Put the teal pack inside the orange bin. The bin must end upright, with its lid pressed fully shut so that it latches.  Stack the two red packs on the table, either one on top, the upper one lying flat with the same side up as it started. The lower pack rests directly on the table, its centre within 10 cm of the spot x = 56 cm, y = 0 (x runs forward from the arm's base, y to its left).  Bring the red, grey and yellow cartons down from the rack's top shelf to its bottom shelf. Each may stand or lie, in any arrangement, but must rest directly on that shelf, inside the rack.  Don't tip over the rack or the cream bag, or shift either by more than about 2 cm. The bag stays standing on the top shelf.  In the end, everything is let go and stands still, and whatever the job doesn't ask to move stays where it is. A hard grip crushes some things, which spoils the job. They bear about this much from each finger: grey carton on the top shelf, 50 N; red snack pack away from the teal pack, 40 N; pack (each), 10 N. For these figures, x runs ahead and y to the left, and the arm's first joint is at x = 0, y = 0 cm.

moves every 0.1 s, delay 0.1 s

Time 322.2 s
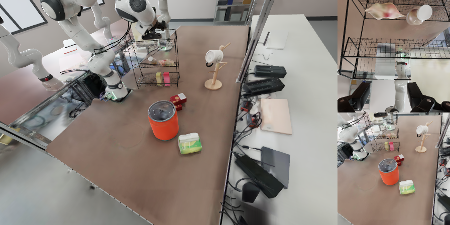C549 R470571503508554584400501509063e350518475

R513502517501505502500
R514501517501505502500
R514501514501506502500
R514502511501506501500
R513502508502506501500
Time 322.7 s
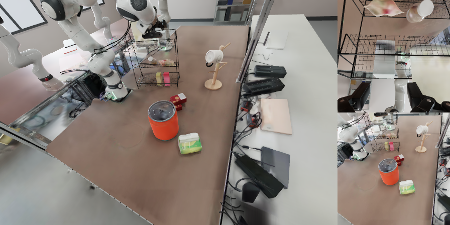C549 R471571506508554584400501509063e349518475

R512502507502506501500
R512503507502506502500
R512503507502506502500
R510503506501504501500
R507502504
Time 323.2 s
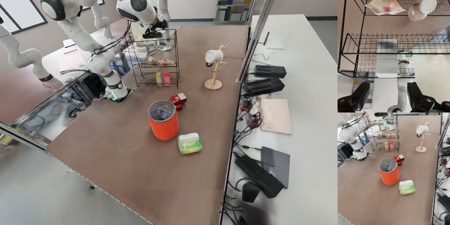C549 R472571507510553584401500512063e349518475

R504501502
R502500500
hold
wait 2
R502506510
R504512520500501500500
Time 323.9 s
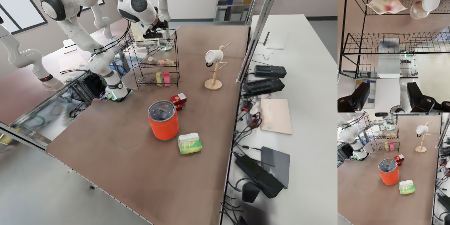C549 R474571508512553584401500514063e349518475

R503512519
R502514521
R502512519
R502511517
R501508513500501500500
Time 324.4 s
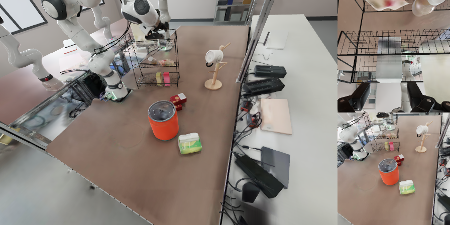C549 R475575515512553584401500515063e349518476

R500509509
R500510506
R500510504
R500508503
R500508503
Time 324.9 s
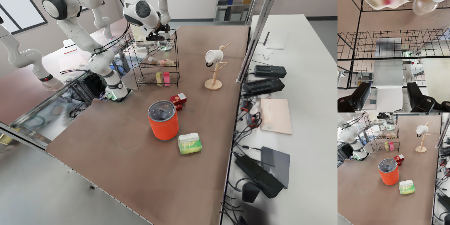C549 R476579519513553584401499516063e349518476

R500509503
R500510503
R500509502
R500506501
R501504501
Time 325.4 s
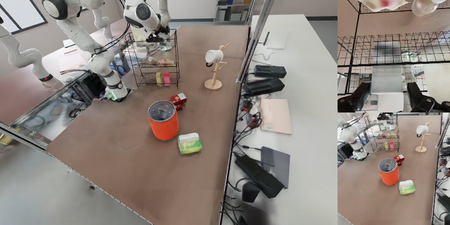C549 R476582520513553584401498517063e349518476

R501502501500498497500
R501502501500498497500
R501502500
hold
hold
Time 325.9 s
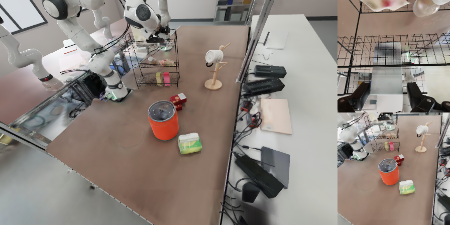C549 R475582520513553584401500516063e349518476

hold
R501500500500500501460
R501500500500500501460
R500499500500500500460
R500499500500500500460
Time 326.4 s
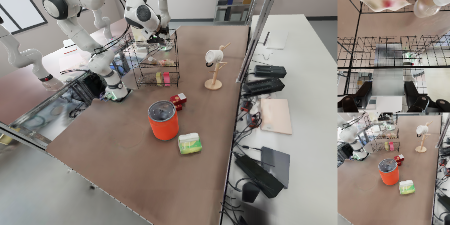C549 R476583520513553584401500515053e350518476

R500499500500500500460
R500499500500500500460
R500499500500500500460
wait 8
R501479500
R501459500
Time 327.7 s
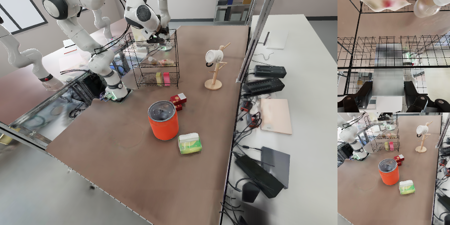C549 R476583520513553584401500515052e350518476

R500442499
R497433497
R492449480
R489469464498500503490
R487486451498500504490
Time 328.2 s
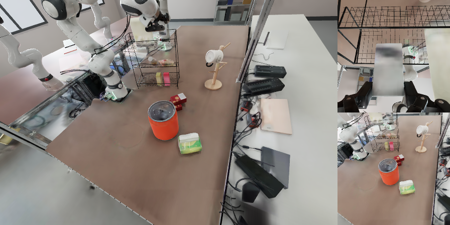C549 R478564519515552584401503516052e348518476

R489496461499500504490
R487502461499499504490
R486506460499498503490
R485509454499498502490
R488508462
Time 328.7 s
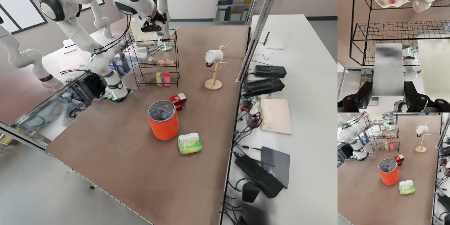C549 R475561505515552584402501517052e348519475

R483516467500497502490
R477524472500496502490
R472532472501496501490
R475527478501497501490
R472530482502497501490
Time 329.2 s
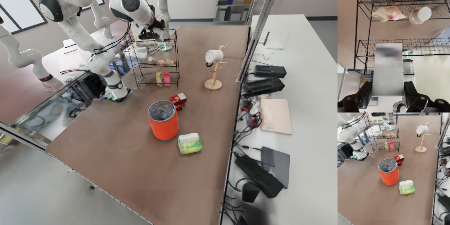C549 R471567493515552584401501517052e348518473

R468533486502497501490
R463538486502497501490
R467531489502497500490
R465530490502497500490
R463531490502497500490
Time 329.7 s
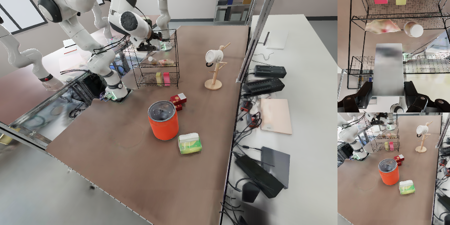C549 R464580487513549586401500515052e348519473

R460534488502497500490
R464527491502498500490
R464528491503498499490
R462529491503497499490
R460534490503497499490
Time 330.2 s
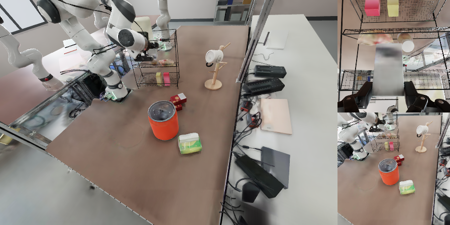C549 R456591483512547587401500514052e347519472

R465526492502497500490
R465527492503497500490
R465529491503497500490
R463534490503497500490
R468528492503497500490
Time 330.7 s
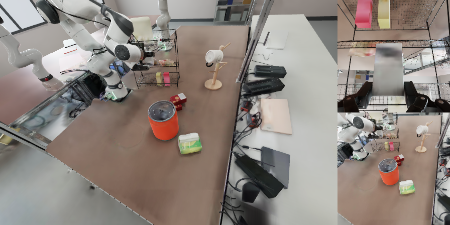C549 R447603479512545588401500513052e346519472

R469531494504497500490
R470534495504497500490
R468540496504497500490
R473533497503498500490
R477535503504499500490
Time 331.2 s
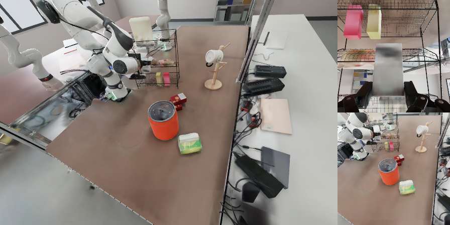C549 R438614477511542590401500512052e349518470

R479538509504499500490
R479543514505499500490
R483534512504500500490
R487533518505501499490
R492532523505502498490
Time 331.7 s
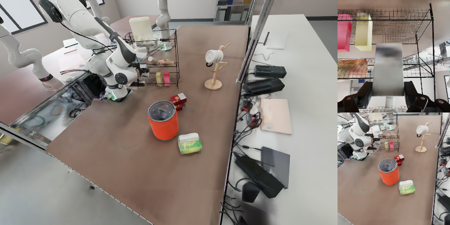C549 R432628479510538592401499511052e357518466

R494536529506502498490
R494529525505501499490e528501492
R495530527504500500490
R497532529503500500490
R498531529
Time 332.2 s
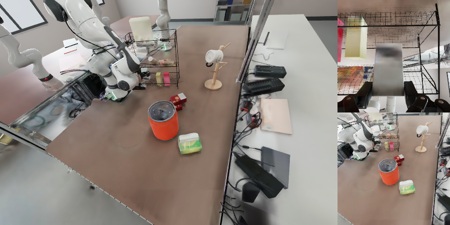C549 R431639487513533593401500514052e366518464

R498533533
R498533533
R498529530
R497528526497499501490
R497525520493499501490
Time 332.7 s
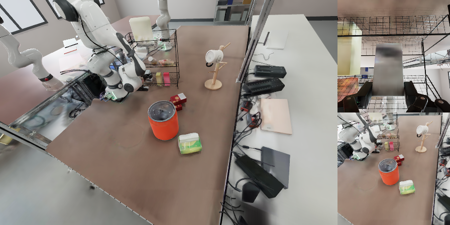C549 R433650498513533594401499514052e378519462

R496521516491499501490
R495516512486499501490
R495513509483500501490
R495506507484500501490
R495501507489501501490
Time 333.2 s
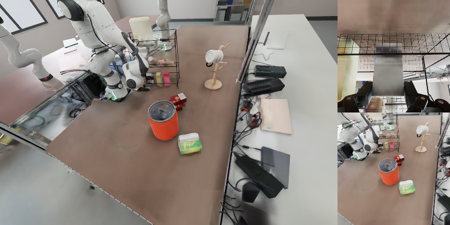C549 R433661501510547588401500512052e379520465

R494499506493502501490
R494502505495502501490
R493505504496502502490
R493504505497501502490
R494501505
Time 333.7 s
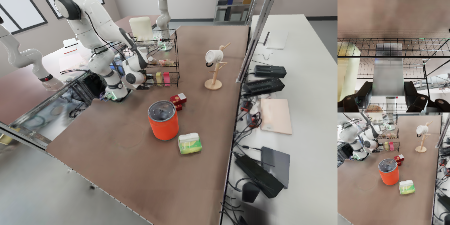C549 R434662501511555583401501512052e374518467

R494500505
R495499505
R495498505
R494498505
R495498504
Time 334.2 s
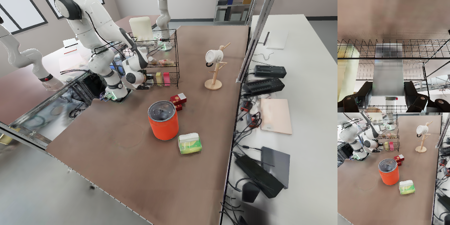C549 R433663502510556582401500512052e374518467

R496498503
R498498501
R499498500
hold
hold
